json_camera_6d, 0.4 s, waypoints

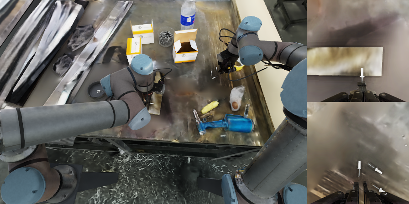R 404 -183 869, 3 44 90, -43 -81 41, 10. L -37 0 786, 0 43 90, -17 89 -43, 1. Camera 757, -3 -44 -90
{"right": {"position": [0.404, -0.183, 0.869], "rotation": [-0.904, 0.396, -0.163, -0.427, -0.808, 0.407], "gripper": 0.010}, "left": {"position": [-0.037, 0.000, 0.786], "rotation": [0.985, 0.153, -0.077, -0.171, 0.888, -0.427], "gripper": 0.001}}

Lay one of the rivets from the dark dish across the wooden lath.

{"right": {"position": [0.393, -0.163, 0.888], "rotation": [-0.914, 0.375, -0.153, -0.404, -0.817, 0.411], "gripper": 0.010}, "left": {"position": [-0.038, 0.009, 0.808], "rotation": [0.988, 0.139, -0.069, -0.156, 0.891, -0.427], "gripper": 0.000}}
